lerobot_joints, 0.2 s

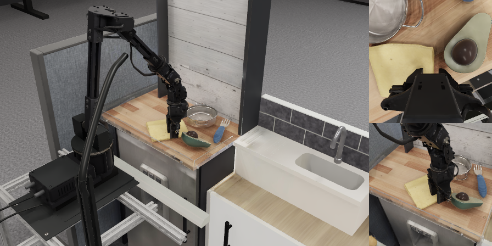R joints -3 10 40 2 41 26, 253 -19 24, -3 1 -100, -54 -84 1, 26. Camera -454 -722 657, 63 58 -52, 68 -73 0
{"j1.pos": -3.4, "j2.pos": 9.7, "j3.pos": 39.8, "j4.pos": 1.5, "j5.pos": 40.6, "j6.pos": 26.0, "grip.pos": 51}

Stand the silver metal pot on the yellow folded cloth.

{"j1.pos": -3.5, "j2.pos": 8.9, "j3.pos": 39.6, "j4.pos": 1.5, "j5.pos": 40.9, "j6.pos": 26.2, "grip.pos": 52}
